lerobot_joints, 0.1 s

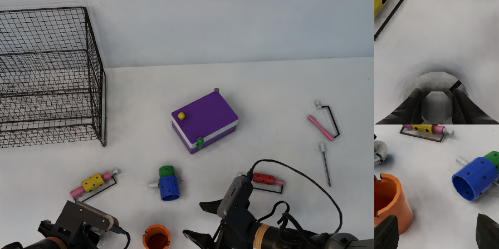R joints 44 90 -11 -19 -44 11, 190 -39 81, 42 74 -52, 83 -55 -12, 60. L joints -35 72 -11 0 2 -7, 187 176 46, 43 -25 -87, -50 -86 0, 22. Camera 10 -6 783, 49 -3 -87, -6 -100 0
{"right_j1.pos": 43.9, "right_j2.pos": 89.5, "right_j3.pos": -11.2, "right_j4.pos": -18.7, "right_j5.pos": -44.0, "right_j6.pos": 10.6, "right_grip.pos": 60, "left_j1.pos": -35.3, "left_j2.pos": 71.6, "left_j3.pos": -11.4, "left_j4.pos": 0.3, "left_j5.pos": 2.5, "left_j6.pos": -6.7, "left_grip.pos": 22}

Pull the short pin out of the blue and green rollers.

{"right_j1.pos": 49.9, "right_j2.pos": 87.9, "right_j3.pos": -14.3, "right_j4.pos": 4.8, "right_j5.pos": -36.7, "right_j6.pos": 18.2, "right_grip.pos": 59, "left_j1.pos": -35.3, "left_j2.pos": 74.5, "left_j3.pos": -9.8, "left_j4.pos": 0.3, "left_j5.pos": -2.3, "left_j6.pos": -6.8, "left_grip.pos": 0}
